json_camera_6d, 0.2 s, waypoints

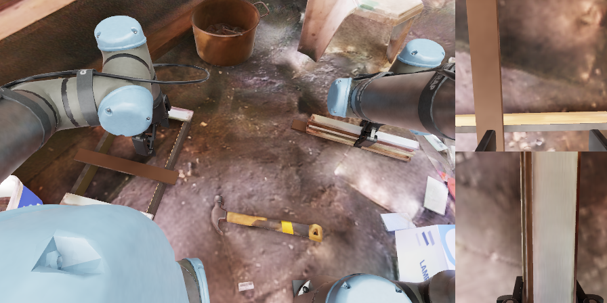R 394 -39 816, -2 51 86, 32 -81 49, 44. L -177 -29 704, -2 51 86, 26 -83 50, 88. Camera 701, 2 -51 -86
{"right": {"position": [0.394, -0.039, 0.816], "rotation": [-0.947, -0.286, 0.147, 0.321, -0.813, 0.485], "gripper": 0.044}, "left": {"position": [-0.177, -0.029, 0.704], "rotation": [-0.965, -0.233, 0.117, 0.260, -0.826, 0.500], "gripper": 0.088}}

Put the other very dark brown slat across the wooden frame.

{"right": {"position": [0.394, -0.040, 0.815], "rotation": [-0.947, -0.286, 0.147, 0.321, -0.813, 0.485], "gripper": 0.032}, "left": {"position": [-0.103, -0.043, 0.713], "rotation": [-0.962, -0.243, 0.123, 0.271, -0.824, 0.498], "gripper": 0.088}}
